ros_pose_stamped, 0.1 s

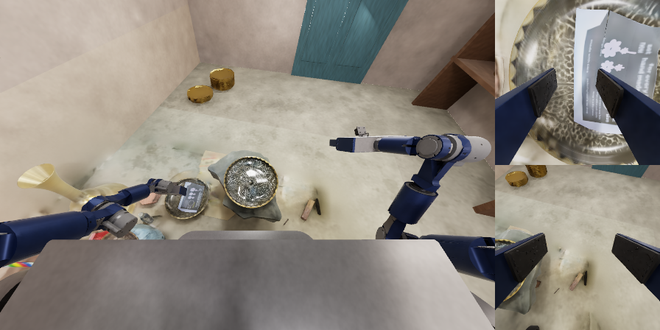R 564 -385 544, 72 0 -69, 3 -100 2, 86. L 577 421 63, 31 -2 -95, -6 -100 1, 51. Base. Camera 120 -1 999, 59 -1 -81, 0 -100 1
right_pose: {position: {x: 0.5642, y: -0.3847, z: 0.5441}, orientation: {x: 0.920, y: 0.019, z: 0.391, w: 0.006}}
right_gripper: {position: 0.0860}
left_pose: {position: {x: 0.5774, y: 0.4205, z: 0.0632}, orientation: {x: 0.987, y: -0.029, z: 0.156, w: 0.007}}
left_gripper: {position: 0.0513}
base: {forward: 0.0000, left: 0.0000, turn_left: 0.000}

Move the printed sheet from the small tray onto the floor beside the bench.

right_pose: {position: {x: 0.5643, y: -0.3847, z: 0.5442}, orientation: {x: 0.920, y: 0.018, z: 0.392, w: 0.005}}
left_pose: {position: {x: 0.5809, y: 0.4194, z: 0.0583}, orientation: {x: 0.985, y: -0.035, z: 0.166, w: 0.007}}
left_gripper: {position: 0.0505}
base: {forward: -0.0003, left: 0.0001, turn_left: 0.000}
